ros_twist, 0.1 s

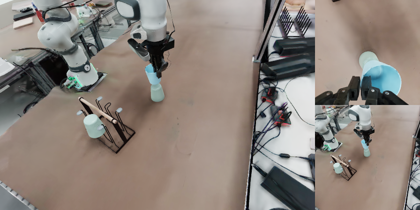R 536 0 189, -11 6 -99, -86 49 13, 3. Camera 843 -533 648, -36 57 -74, 90 42 -12

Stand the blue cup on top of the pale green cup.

twist: {linear: {x: -0.002, y: 0.008, z: -0.048}, angular: {x: -0.03, y: 0.02, z: 0.02}}
gripper: {position: 0.000}
